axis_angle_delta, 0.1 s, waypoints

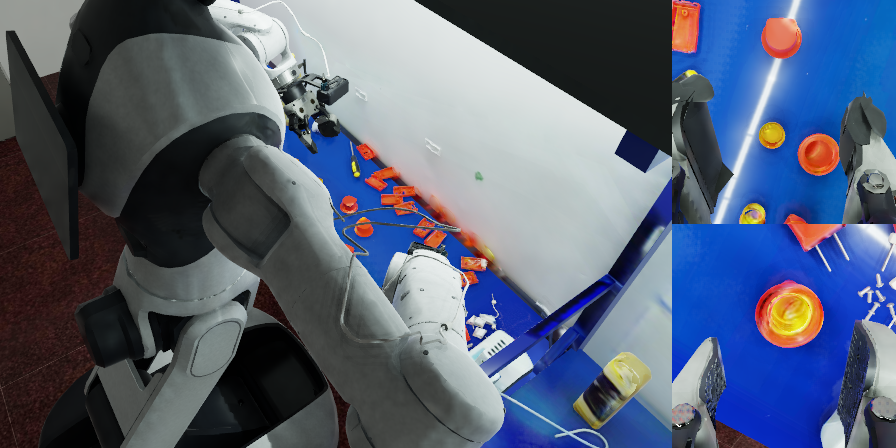R 239 -303 76, 27 20 -94, 57 -82 0, 59. L 324 137 171, 21 -60 -77, -94 -34 1, 57. Camera -170 -635 941, 37 54 -75, 82 -57 0

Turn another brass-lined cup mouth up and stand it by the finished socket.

right position: 0.2 -0.1 2.2; rotation: -0.30 -0.92 -0.27 0.7; gripper: 5.9
left position: 0.1 0.0 0.0; rotation: -0.15 -0.60 -0.78 0.1; gripper: 5.7
